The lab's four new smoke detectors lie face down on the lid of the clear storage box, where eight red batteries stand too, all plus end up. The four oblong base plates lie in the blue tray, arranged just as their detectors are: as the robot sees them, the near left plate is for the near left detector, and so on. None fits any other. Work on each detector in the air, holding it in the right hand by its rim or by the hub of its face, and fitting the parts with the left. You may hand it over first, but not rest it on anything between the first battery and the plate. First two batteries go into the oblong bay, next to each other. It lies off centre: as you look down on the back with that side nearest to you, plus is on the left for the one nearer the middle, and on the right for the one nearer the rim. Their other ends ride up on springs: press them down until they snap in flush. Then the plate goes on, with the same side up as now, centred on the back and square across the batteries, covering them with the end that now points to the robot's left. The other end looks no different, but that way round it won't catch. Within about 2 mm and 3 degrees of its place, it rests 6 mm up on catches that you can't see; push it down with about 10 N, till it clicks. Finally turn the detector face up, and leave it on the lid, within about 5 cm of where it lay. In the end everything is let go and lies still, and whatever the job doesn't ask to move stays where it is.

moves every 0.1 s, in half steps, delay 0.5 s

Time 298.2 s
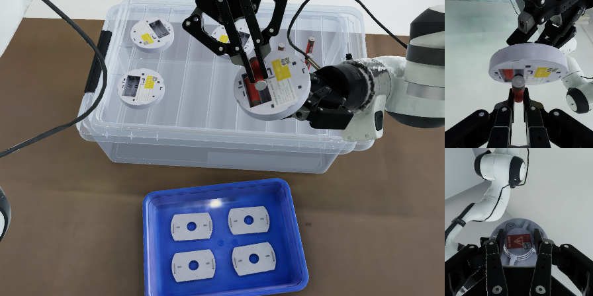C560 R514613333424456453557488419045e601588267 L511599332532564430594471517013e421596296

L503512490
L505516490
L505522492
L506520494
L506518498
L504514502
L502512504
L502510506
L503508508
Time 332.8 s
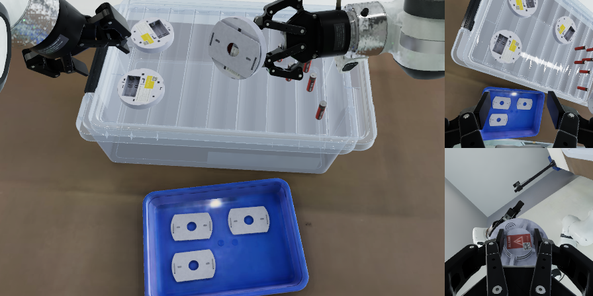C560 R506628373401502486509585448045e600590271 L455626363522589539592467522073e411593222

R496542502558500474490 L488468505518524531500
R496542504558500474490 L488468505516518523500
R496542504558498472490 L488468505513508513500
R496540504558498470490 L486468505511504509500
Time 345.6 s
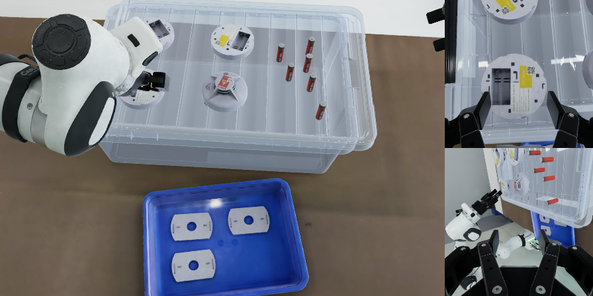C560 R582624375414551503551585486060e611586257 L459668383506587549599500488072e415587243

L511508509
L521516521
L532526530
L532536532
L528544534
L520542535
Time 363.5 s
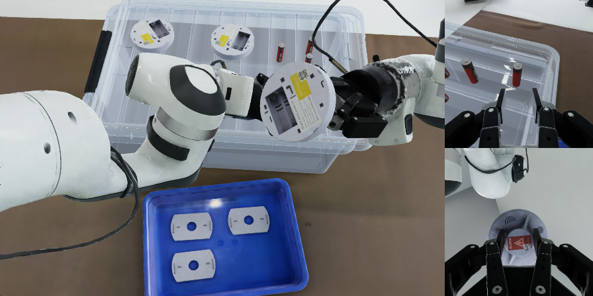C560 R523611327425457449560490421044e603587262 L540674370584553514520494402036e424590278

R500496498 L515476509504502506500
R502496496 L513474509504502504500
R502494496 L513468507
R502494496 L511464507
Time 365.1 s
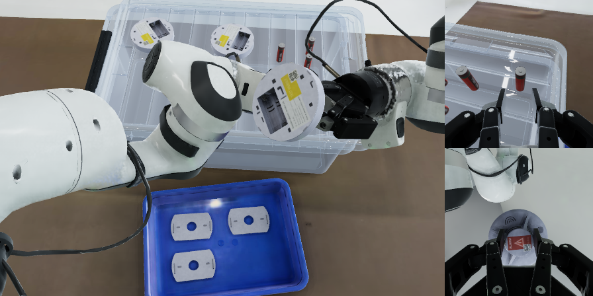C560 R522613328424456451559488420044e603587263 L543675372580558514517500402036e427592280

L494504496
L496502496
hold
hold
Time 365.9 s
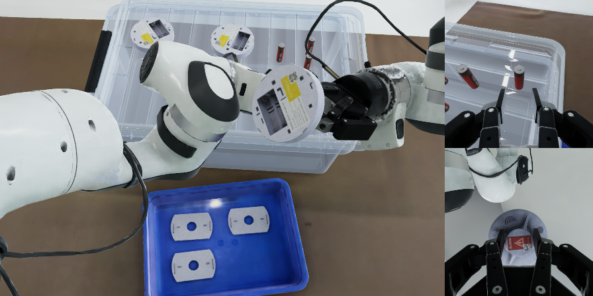C560 R522613328424456451559487420044e603587263 L542675371580558514518499402036e426591280

L494482500
L484458497
L474438494
L463420489500502498500
L457412483
L446412470506514494500
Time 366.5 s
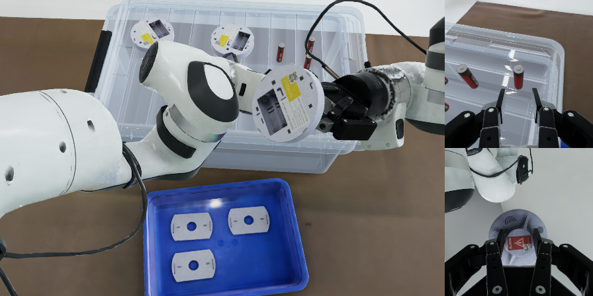C560 R522613328424456451559487420044e603587263 L542674371580558514517500402036e426591279

L437418460509522491500
L426424449517532489533
L420426441525538488533
L418428438531542486533
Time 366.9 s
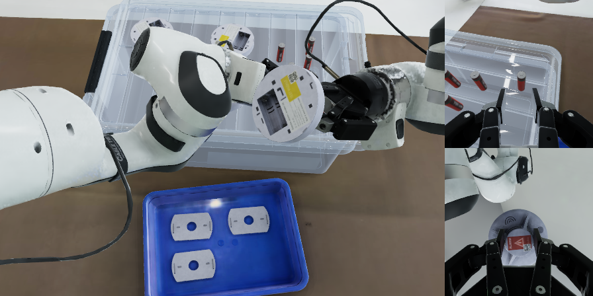C560 R522613328424456451559487420044e603587263 L539666372580558515517502402036e422589276

L417426436533542484519
L417424434535542484506
L417424436537542485500
L419422435537540485500
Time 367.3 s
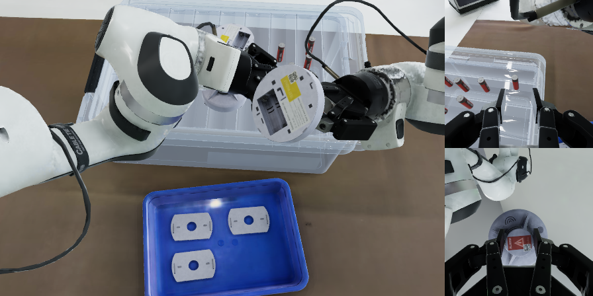C560 R522613328424456451559487420044e603587263 L531653367583554510507506400043e412586270

L420420437539540485500
L420420439541538487500
L420420439541538489500
L422420439543538491500
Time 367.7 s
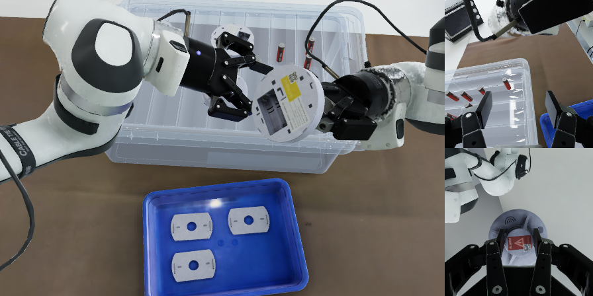C560 R522613328424456451559487420044e603587263 L519642358588548500488522403069e400584261

L424420441544536493500
L440418440544536495500
L456414439544536499500
L486408439544536501500
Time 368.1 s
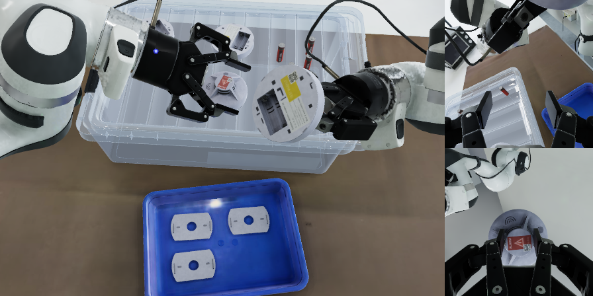C560 R522613328424456451559487420044e603587263 L505629348589545490469543415069e389585252

L512400441544536503500
L534398440545536507500
L546398439545538509500
L550396438543538511500
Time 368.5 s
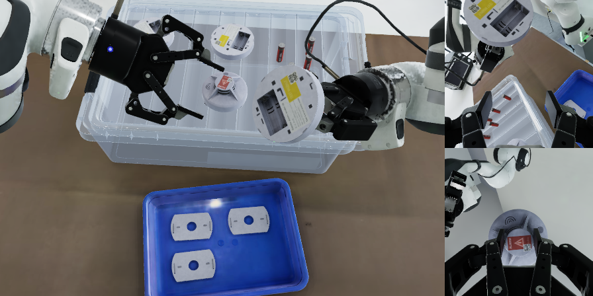C560 R522613328424456451559487420044e603587263 L496620340587547485457558431069e383587245

L550396440541540511500
L553412454535538510500
L558428470531534508500
L568466499521526507500
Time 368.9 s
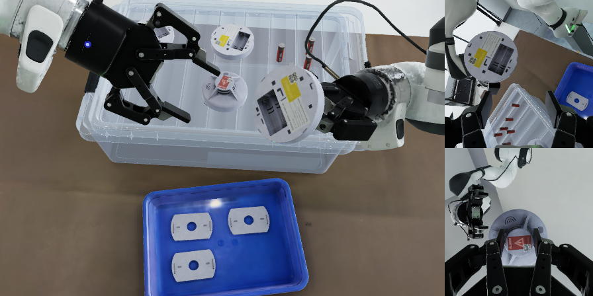C560 R522613328424456451559487420044e603587263 L495608330582555482444568453069e380589241

L571494519512520503500
L562506528506516502500
L556510530504512500500
L550506529504508498500
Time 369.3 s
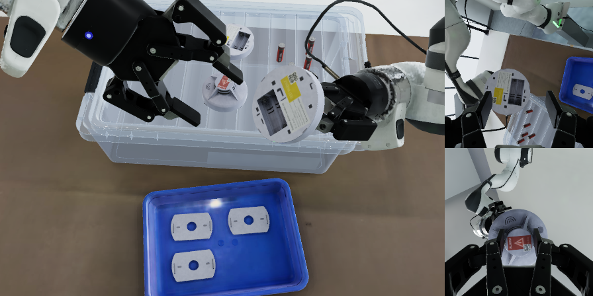C560 R522613328424456451559487420044e603587263 L500594318575564481433571477069e381588241

L546502525504506496500
L542500521504506496500
L539498519502506496500
L535496518502506496500
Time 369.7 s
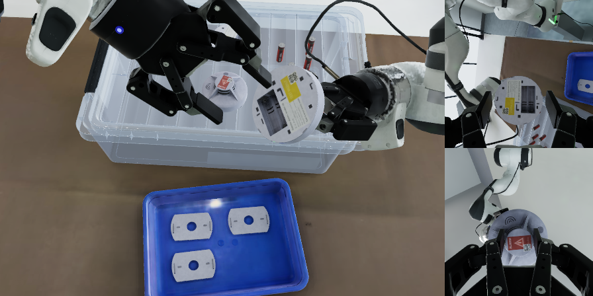C560 R522613328424456451559487420044e603587263 L507594318570568479429569487069e386587246

L537494519502506494500
L539494519502506494500
L541496519502506494500
L537494517502506494500
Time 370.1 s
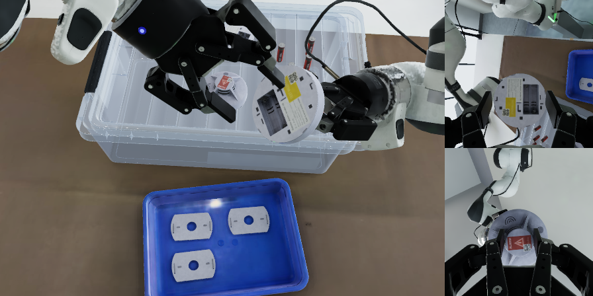C560 R522613328424456451559487420044e603587263 L510596320570568479429569487069e388586248

L535490516502506494500
L531486514502506494500
L529484512502506494500
L527484512502506494500
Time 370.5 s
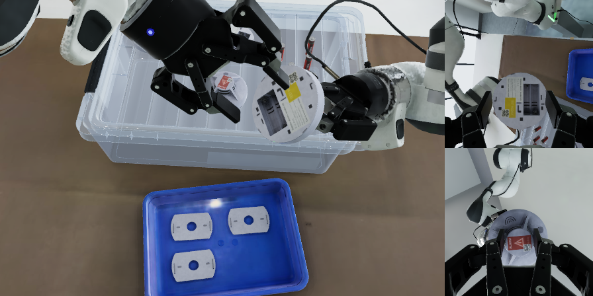C560 R522613328424456451559487420044e603587263 L511598321570569479428569487069e389586249

L527486512502506494500
L525488510500504494500
L519492509500504494500
L510492505
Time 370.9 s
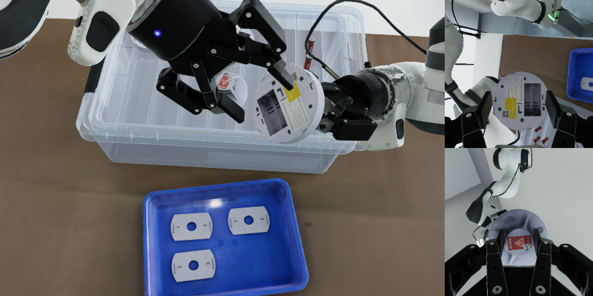C560 R522613328424456451559487420044e603587263 L513598321569569479428569487069e390585249

L502494502
L498496498
L496496494
L496498494
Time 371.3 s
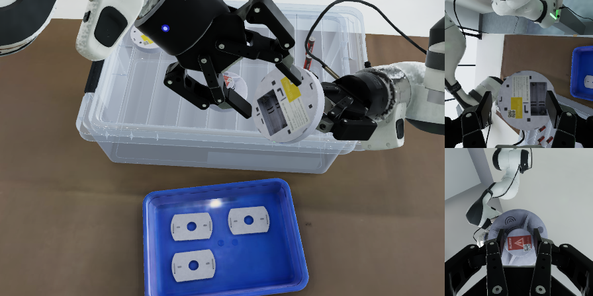C560 R522613328424456451559488420044e603587263 L515597322570568479429570490069e391585251

L496500494
L494500494
L494500494
L494500494
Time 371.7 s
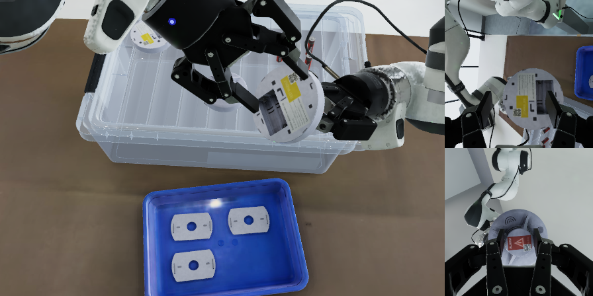C560 R522613328424456451559488420044e603587263 L517597323571567478430571490069e392585253

L494502494
L494502494
L496502494
L496504496
L496506496
L498506496
L498504498
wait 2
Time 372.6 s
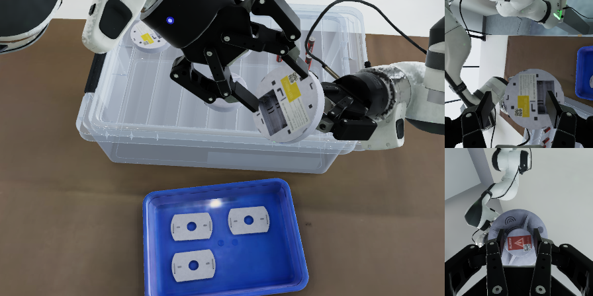C560 R522613328424456451559488420044e603587263 L516596323571567478431571490069e392585252

hold
L506506504
L512514505
L521522509
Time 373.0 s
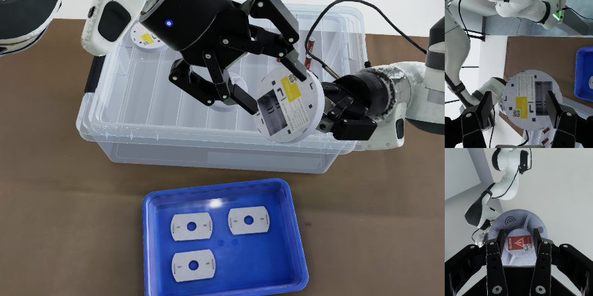C560 R522613328424456451559488420044e603587263 L516597323571567478430571490069e391585252

L529528512
L535526516
L535522518
L535518520
L533516520
L533514520
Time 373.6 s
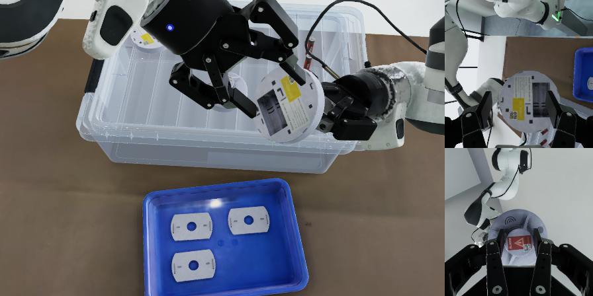C560 R522613328424456451559488420044e603587263 L516598322571567478430570490069e391585252

L533514520
L533514520
L533514520
L529510518
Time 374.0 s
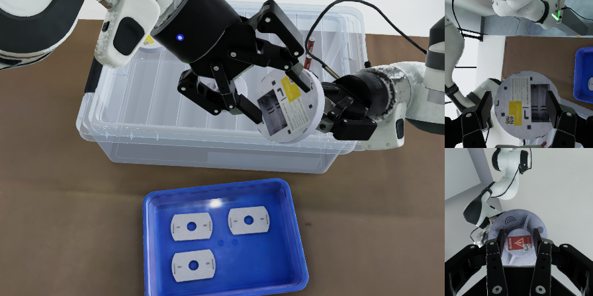C560 R522613328424456451559488420044e603587263 L518602323571567478430570489069e392585252

L527506516
L523504516
L523502514
L521502515
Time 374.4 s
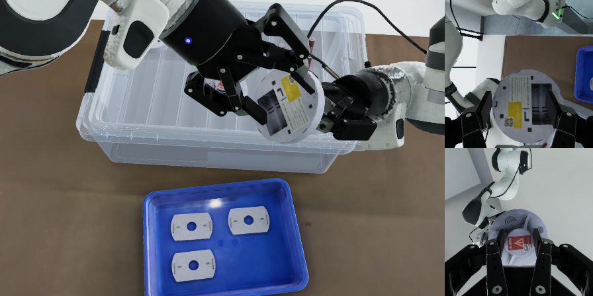C560 R522613328424456451559488420044e603587263 L520604324571567478430570489069e393585253

L521502515
L519502513
L515500509
L511496507500500500460
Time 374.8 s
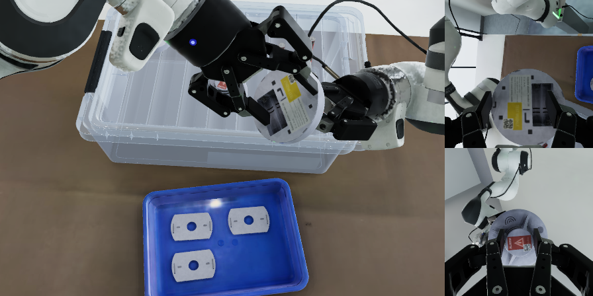C560 R522613328424456451559488420044e603587263 L521604324571567477430570489069e394585254

L506492504500500500460
L502492502500500500460
L498500500500500502460
L496500500500500502460
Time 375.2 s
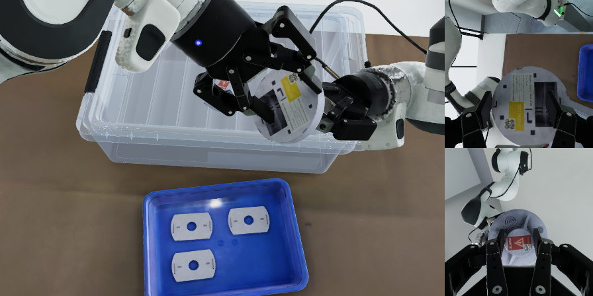C560 R522613328424456451559488420044e603587263 L522605325571567478430571490069e395585254

L496500500500500502460
L496500500
L496500500
L496500500
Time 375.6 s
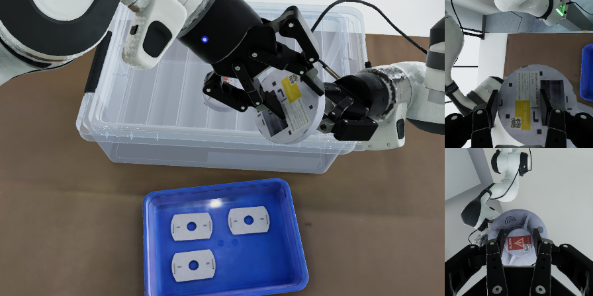C560 R522613328424457451559487420044e603587263 L524605326572566478431571490054e396584255

L496500500
L496500500
L496502500
L496502500
L496502500
L496502500
L496502500
L496502500
L498502500
L498504500
L498504502
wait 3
R502500502500500500526
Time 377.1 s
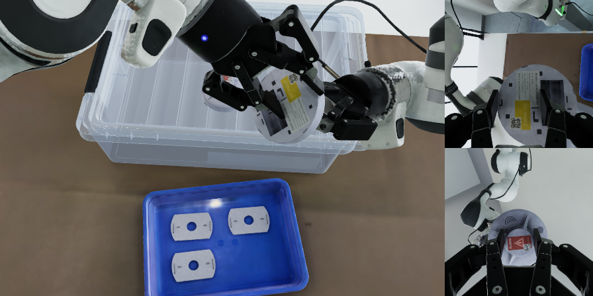C560 R522613328425456451559488420044e603587263 L524604326571567478430571490054e396584255

R502500502500500500526
R502500502500500500526
R502500502500500500521
R502500502500500500507 L502496498
L502492496
L502492496
L502492496
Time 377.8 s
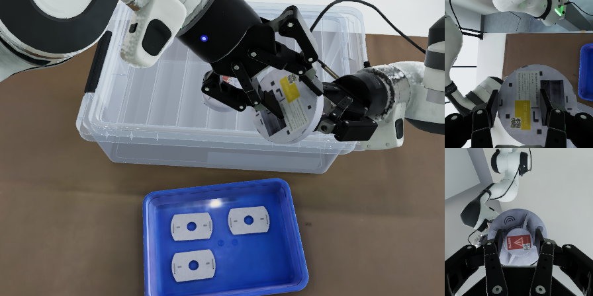C560 R521613328425456451559488420056e603587263 L523605326570567478430570490054e396584255

L502492496
L502492496
L502492496
L502492496
R504502502 L502494496
R508506503 L502496496
R514514505 L502496496
R519518507502498498500
R518520505
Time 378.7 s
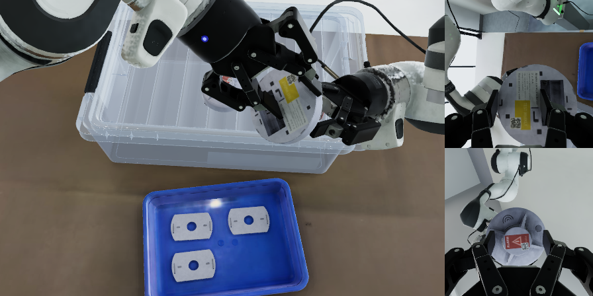C560 R522613328425456451559488420070e603587263 L523605326570568478429570490054e396584255

R518522503509496487500
R516522499515496479500
R514518495515496479500
R510516495520496471500
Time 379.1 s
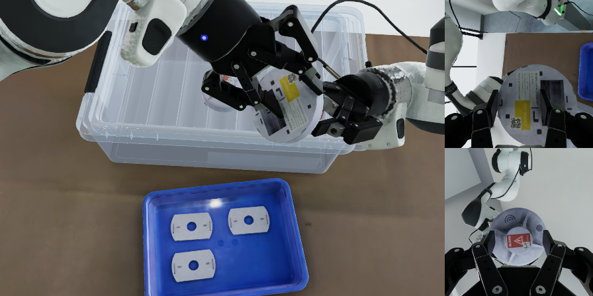C560 R522614329424456452559487420070e603587264 L523604326571567478430571490054e396584255

R506516494523496460500
R504512494527496450500 L498504500
R505506492530496446500 L498504500
R507502489530498446500
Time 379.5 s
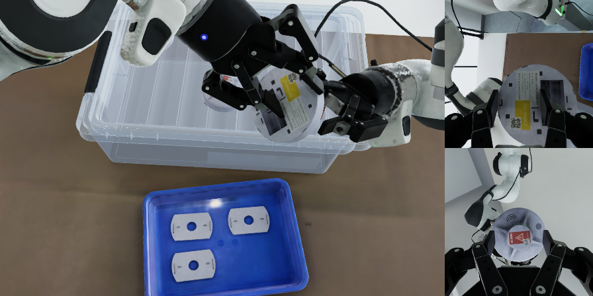C560 R525616330423459451559487420070e603588265 L523604326571567478430571490054e396584255

R509502487530498448500
R509504489525500456500
R507508491520502465500
R505510492514502475500
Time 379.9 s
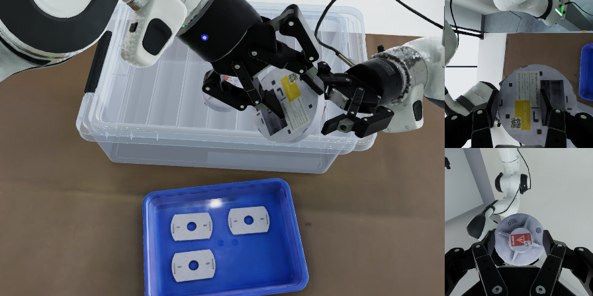C560 R526618331420476445559485421070e604588264 L524604326571567478430571490054e396584255

R503512492509502483500
R501514490507502487500
R501514490505502490500
R501512490505502490500
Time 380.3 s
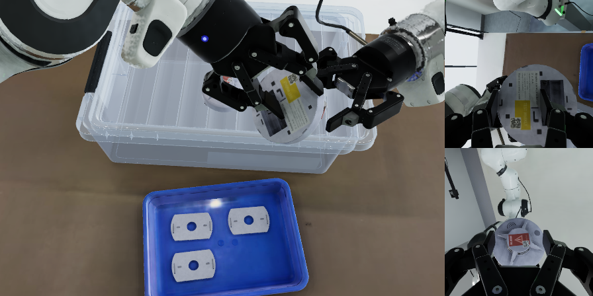C560 R527617331419500442557483420070e605587260 L524605326571567478430571490054e396584255

R499506490505502492500
R499502490504502494500
R499500490
R499502492
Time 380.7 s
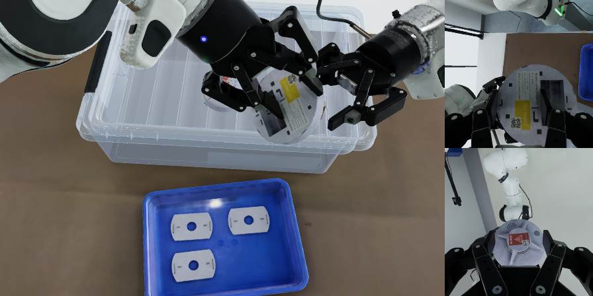C560 R528617331419506442556482419070e605586258 L523605326571567478430571490054e396584255

R500504496
R500506498
R500504500
hold
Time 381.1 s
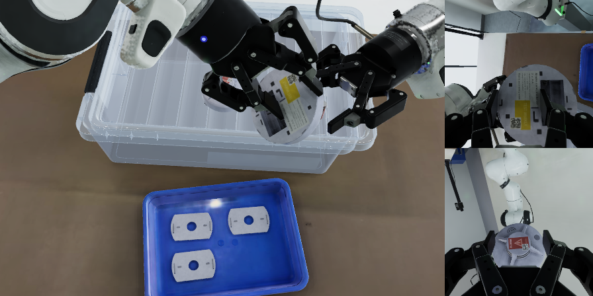C560 R528618330419510443555482418070e605586257 L523605326571567478430571490054e396584255

hold
hold
hold
hold
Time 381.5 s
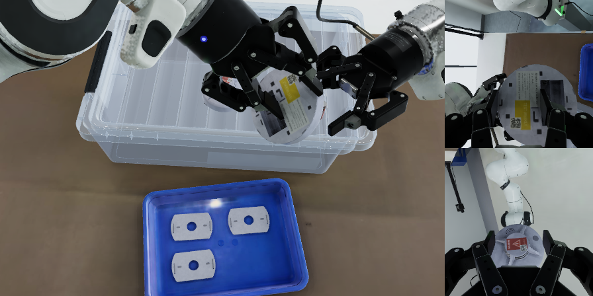C560 R528618330418510443555481418070e605586256 L523605326571567478430571490054e396584255

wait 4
R492494499
R486488497502498502500
R476480494
R467472492
R465470492502498502500
R467468492
R474472494
R480474497
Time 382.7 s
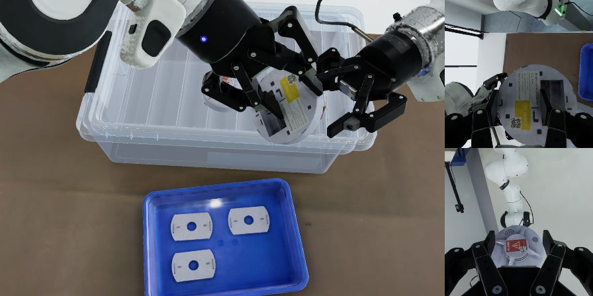C560 R527618329419510443555481419070e605586256 L523605326571567478430571490054e396584255

R486480501
R488484503
R490488505
R490490505
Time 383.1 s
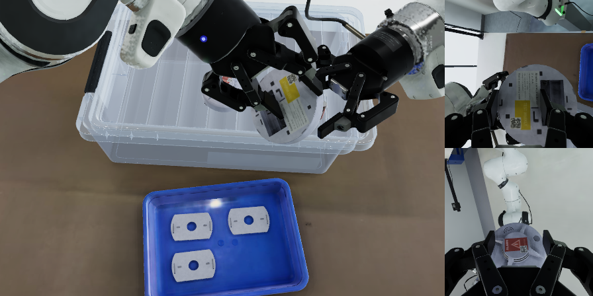C560 R523615327420511442557484419070e605586255 L523605326571567478430571490054e396584255

R492490505496502498460
R492488503496502498460
R492490503496500498460
R496492500498500500460
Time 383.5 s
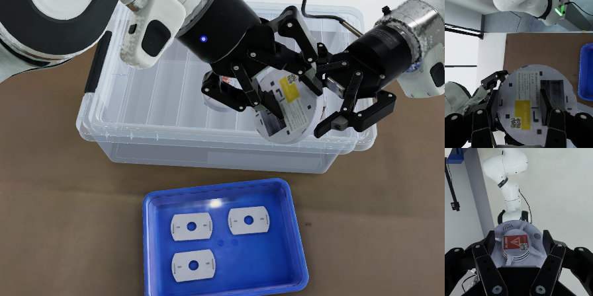C560 R522614327420511442557484419070e605585254 L523605326571567478430571490054e396584255

R496492498498498500460
R496494498498498500460
R496494498498498502460
R498494498 L502504502
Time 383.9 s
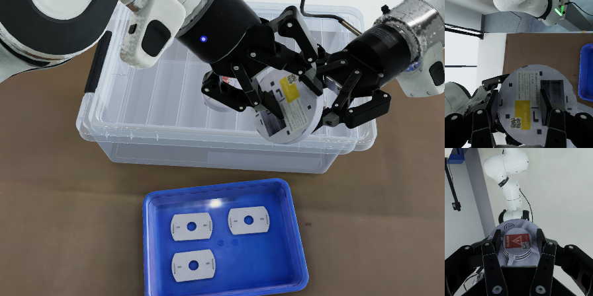C560 R522614328419511442555483419046e605585254 L523604326571567478430571490054e396584255

R498494498 L502504502
R498496498 L502504502
R498496498 L502504502
R498496498 L502504502
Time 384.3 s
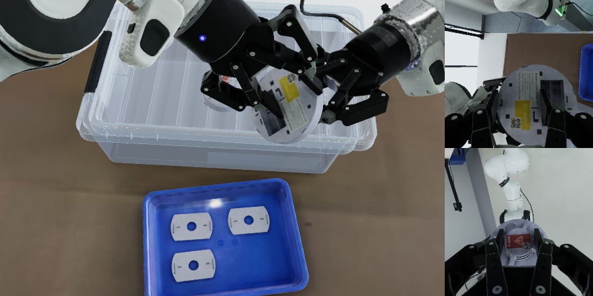C560 R521613328419511442555483419046e605585254 L523604326571567478430571490054e395584255

R498496498 L502504502
R498496498 L502504502
R498496498 L502506502
L504506502
L504506502
L504508500
L504508500
L504508500
L504508500
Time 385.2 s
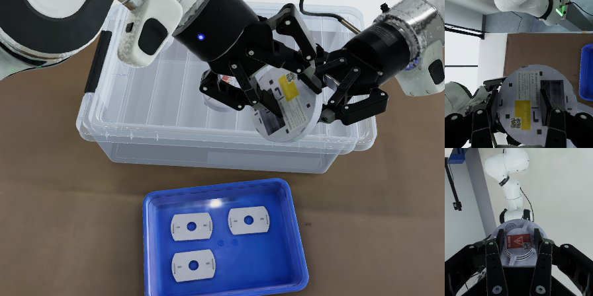C560 R521613328419511442556483419046e604586254 L523604326571567478431571490054e395584255

L504508500
L504508502
L504508502
L504510502500500502514
L504510502500500502512
L506510502500500502512
L506510502500500502508
R509506507 L502510504
R511506509 L502510506
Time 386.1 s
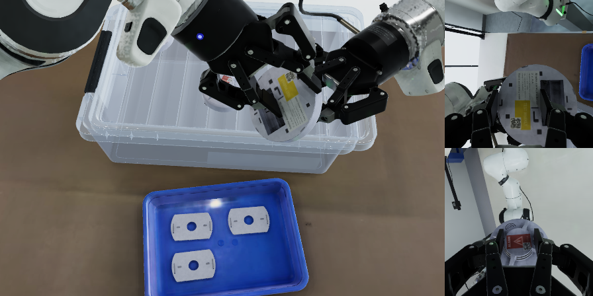C560 R521613328419510442556483419046e604586254 L523603326572566479431571490054e395585255

R509506509 L502510506
R509506509 L502510504
R509506507 L502508504
R506504506 L500508500
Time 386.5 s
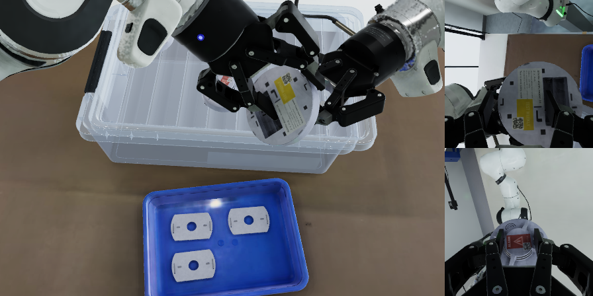C560 R520612326420509440558482420046e604586255 L523603325572566478431571490066e395585255

R504502504 L498506498
L490496495
L483488491
L467470482498498500500
L450452473494496498500
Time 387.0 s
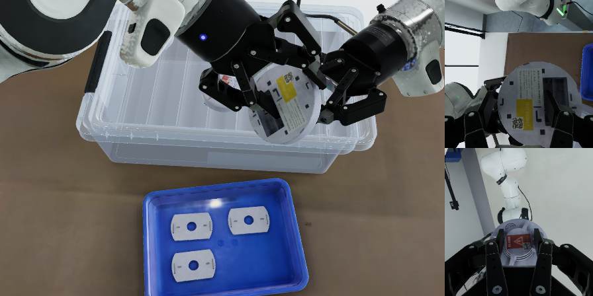C560 R521613327420509441557482420046e604586255 L524604326572566479431572489066e395584255

L431434465485490493500
R500504498 L419416459475482486500
R500508494 L413412458466476478500
R497510492 L413416454458472471500
